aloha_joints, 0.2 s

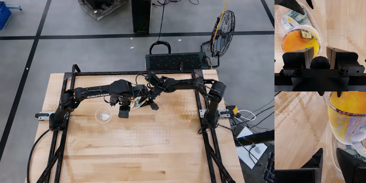R joints -31 109 59 -6 -45 -36, 112 -46 64, -40 70 -60, 91 39 -15, 21. L joints 13 126 116 -81 0 -163, 85 42 115, -1 1 -100, -100 8 1, 25. Camera -211 -28 996, 40 0 -91, -2 -100 -1
[0.225, 2.206, 2.029, -1.411, -0.002, -2.846, 0.32, -0.540, 1.908, 1.024, -0.107, -0.792, -0.636, 0.27]

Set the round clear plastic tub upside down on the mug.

[0.226, 2.215, 2.091, -1.467, 0.000, -2.846, 0.32, -0.564, 1.875, 1.026, -0.162, -0.809, -0.670, 0.28]
